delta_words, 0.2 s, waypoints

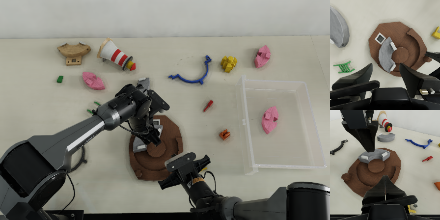R 32 768 186, -36 62 70, 88 -2 47, 0. L -70 737 266, 0 100 1, 66 1 -75, 68. Camera 834, 0 91 42, 100 0 0

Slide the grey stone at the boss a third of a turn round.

R left 9 down 18 away 2 ccw 1 tipleft 1 L right 0 open 1
